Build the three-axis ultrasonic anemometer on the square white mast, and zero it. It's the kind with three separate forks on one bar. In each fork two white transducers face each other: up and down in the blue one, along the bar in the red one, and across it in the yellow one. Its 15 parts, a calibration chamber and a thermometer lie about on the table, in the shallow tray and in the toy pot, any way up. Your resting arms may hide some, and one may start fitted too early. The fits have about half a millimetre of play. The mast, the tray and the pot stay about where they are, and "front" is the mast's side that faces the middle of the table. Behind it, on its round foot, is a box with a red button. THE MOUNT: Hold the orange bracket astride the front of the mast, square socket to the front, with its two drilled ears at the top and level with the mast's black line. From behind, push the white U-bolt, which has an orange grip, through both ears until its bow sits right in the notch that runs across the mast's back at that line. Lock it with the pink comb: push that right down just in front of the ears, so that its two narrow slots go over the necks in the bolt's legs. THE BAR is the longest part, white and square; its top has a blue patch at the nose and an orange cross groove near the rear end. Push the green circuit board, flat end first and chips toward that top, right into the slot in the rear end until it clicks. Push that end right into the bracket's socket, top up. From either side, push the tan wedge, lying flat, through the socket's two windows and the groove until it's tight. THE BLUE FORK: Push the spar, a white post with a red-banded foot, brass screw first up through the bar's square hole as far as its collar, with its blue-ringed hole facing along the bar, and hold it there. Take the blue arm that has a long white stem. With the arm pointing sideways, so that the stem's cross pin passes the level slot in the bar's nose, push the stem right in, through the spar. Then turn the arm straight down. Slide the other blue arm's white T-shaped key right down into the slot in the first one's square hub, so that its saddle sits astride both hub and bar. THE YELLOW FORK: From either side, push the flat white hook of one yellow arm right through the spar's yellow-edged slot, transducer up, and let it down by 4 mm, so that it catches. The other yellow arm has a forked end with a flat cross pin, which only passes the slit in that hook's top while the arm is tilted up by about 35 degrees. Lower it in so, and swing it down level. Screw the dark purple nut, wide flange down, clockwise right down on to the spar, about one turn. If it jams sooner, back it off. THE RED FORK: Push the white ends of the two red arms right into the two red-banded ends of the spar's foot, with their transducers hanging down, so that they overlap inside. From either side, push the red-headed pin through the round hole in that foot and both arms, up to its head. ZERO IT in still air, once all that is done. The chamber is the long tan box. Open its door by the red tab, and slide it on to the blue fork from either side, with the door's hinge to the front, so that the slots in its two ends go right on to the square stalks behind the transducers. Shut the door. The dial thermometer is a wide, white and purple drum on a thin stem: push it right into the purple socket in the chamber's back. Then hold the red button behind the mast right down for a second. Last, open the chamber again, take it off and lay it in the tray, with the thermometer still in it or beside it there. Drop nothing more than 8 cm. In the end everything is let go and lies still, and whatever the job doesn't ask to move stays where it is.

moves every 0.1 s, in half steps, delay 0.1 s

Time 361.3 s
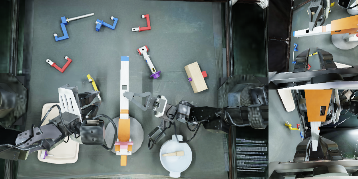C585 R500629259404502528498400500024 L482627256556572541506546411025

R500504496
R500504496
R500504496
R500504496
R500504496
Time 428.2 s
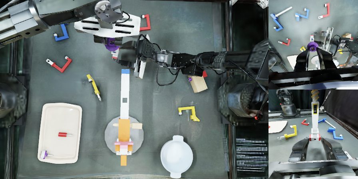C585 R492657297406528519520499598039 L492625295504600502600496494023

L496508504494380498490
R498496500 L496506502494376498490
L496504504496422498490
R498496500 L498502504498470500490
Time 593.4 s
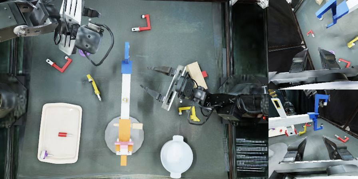C585 R517643274410518540540499592057 L483622309555579527465552422036

L487520457489528525500
L487520455489530523500
L487522453487532521500
L489522451487534519500
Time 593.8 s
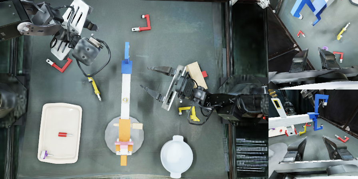C585 R517643274410518540540499592057 L478628301544589513442539428036

L489526449485534517500
L489526447483534515500
L487528443481534513500
L485532441479534513500
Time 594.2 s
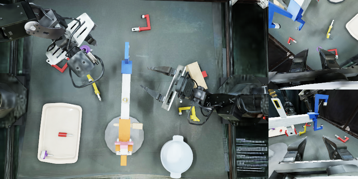C585 R517643274410518540540499592057 L475634293534594496423525441036

L482540439477532511500
L480546435475532511500
L482554435472526508500
L486558437470522506500
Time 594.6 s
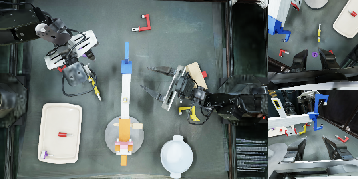C585 R517643274410518540540499592057 L471641282524594477411512456036

L491548448474516506500
L496542458478508503500
L498540468482502503500
L500536472486500501500
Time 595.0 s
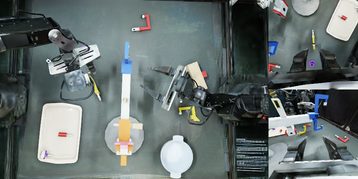C585 R517643274410518540540499592057 L470650274518590461407504464036

L501530478488498501500
L501522484492498500500
L501518488494496500500
L502516492494496500500
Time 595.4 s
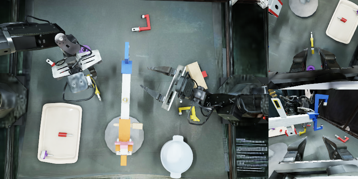C585 R517643274410518540540499592057 L469656271518588456407501464036

L504516492494496500500
L504514492
L504514492
L504514492496496500500
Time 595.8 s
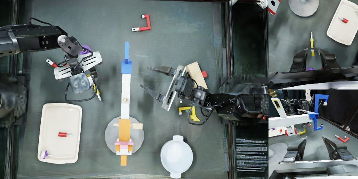C585 R517643274410518540540499592057 L470658270518587455407500463036

L502510494
L502502494
hold
hold
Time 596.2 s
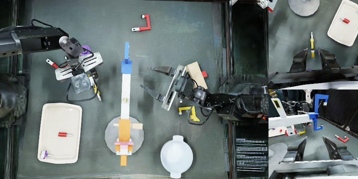C585 R517643274410518540540499592057 L470660270519587454408500462036

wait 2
L504508494
L505520490
L507528488
L509528485502500498500
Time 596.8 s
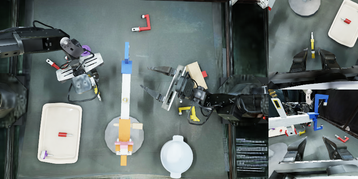C585 R517643274410518540540499592057 L470662269519586454408499461036

L507526486
L507526486
L505518488
L503516488
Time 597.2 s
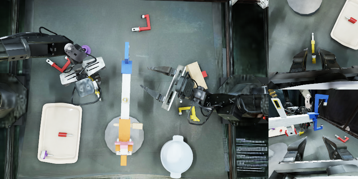C585 R517643274410518540540499592057 L472667267520587454408500460036

L503514490
L504512492
L503512490
L503512490
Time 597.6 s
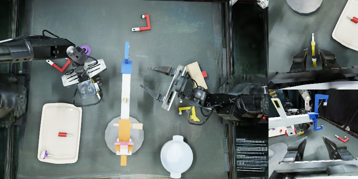C585 R517643274410518540540499592057 L472669266520587454408500460036

L503510490
L502506492
L502504494
hold
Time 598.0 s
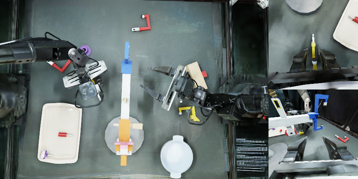C585 R517643274410518540540499592057 L473671265520587454408500460036

hold
L500498496
L500498496
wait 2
L500500498502502500464
L500498500502500500464
L500500500502500500478
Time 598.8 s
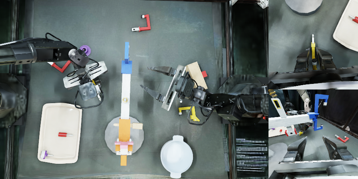C585 R517643274410518540540499592057 L473671265520587454408500460016

L500498500500500500492
L500498500500500500492
L500498500500500500492
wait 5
R493492486498490502500 L500480500
R484482469498480504500 L500462500
R479476455496470504500 L492444492502492504492
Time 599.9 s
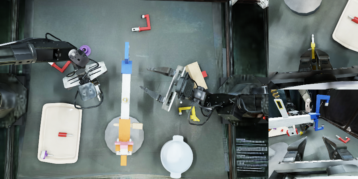C585 R516642272409518536537500593057 L472670265519587454408499461009

R479472445496464502500 L483432485504486508492
R485472441500460502500 L470434474509478514492
R490474438502458500500 L458438466509472518492
R497480446504462498500 L458442466511468517492
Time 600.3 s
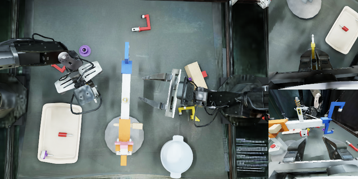C585 R513638262403517515516501599057 L468660262517589458414493450009

R503484454506466496500 L460444470511468517492
R502492472504480498500 L471442480511466513492
R501496490502492500500 L479442485511466511492
L493440490513464509492
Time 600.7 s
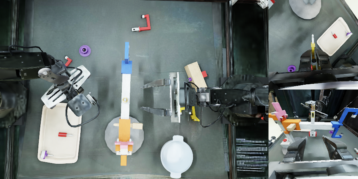C585 R513635255402518499499498600057 L461650256514593467428487432009

L504440494512464507492
L522434497512462501492
L532434500512462499492
L544432501512462497492
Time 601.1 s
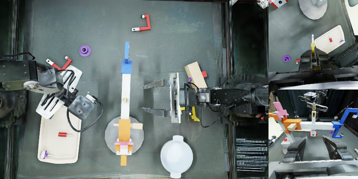C585 R513635255402518498498498600057 L460642255514596477448487416009

L552432501512462495492
L560432500512462493492
L564434500510462493492
L564442500508464494492
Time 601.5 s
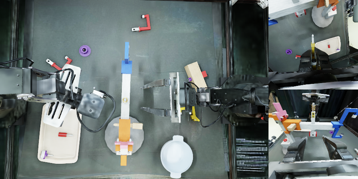C585 R513635255402517499498498600057 L467631254519597487471493405009

L560450500508470492492
L552458501506476492492
L544466501506482494492
L540474504504486494492
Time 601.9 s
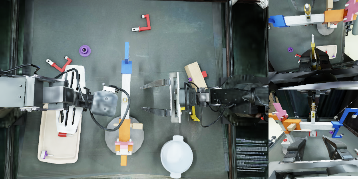C585 R513635255402518499498498600057 L475624254523597494489497401009

L536478502504490494492
L530482502504492494492
L528486502502494496492
L528488504
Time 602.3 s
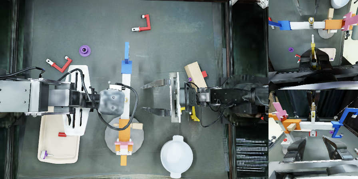C585 R513635255402518499498498600057 L479621253524597497495498400009

L528490506
L528490504
L524490507502498494492
L518492507502498494492
